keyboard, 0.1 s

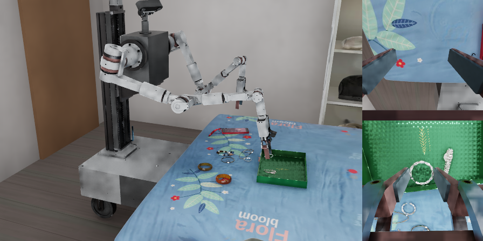R 426 789 1682, 22 97 -4, -39 5 -92, 41. L 378 768 2365, -3 100 4, -37 2 -93, 78. Base. Head -26 50. Camera 888, 0 34 94, 100 0 0

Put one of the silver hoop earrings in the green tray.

R> a1 f5 w1 x11
